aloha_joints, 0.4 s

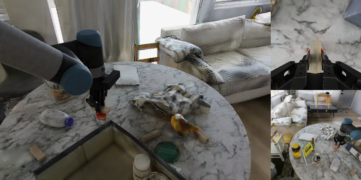R joints -202 -73 117 -133 -90 53, 522 -67 86, 1 -1 -100, -97 -26 0, 23. Camera 143 -511 572, 66 47 -58, 58 -82 0
[-3.526, -1.279, 2.034, -2.329, -1.573, 0.926, 0.27]

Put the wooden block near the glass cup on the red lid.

[-3.524, -1.262, 2.045, -2.356, -1.573, 0.928, 0.13]
